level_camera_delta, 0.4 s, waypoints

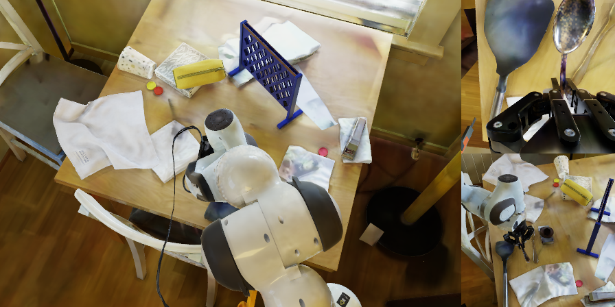R 50 1274 549, 21 98 -4, 13 1 99, 11. Camera 1367, 0 89 45, 100 0 0

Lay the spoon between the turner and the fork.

R500549499506530502489
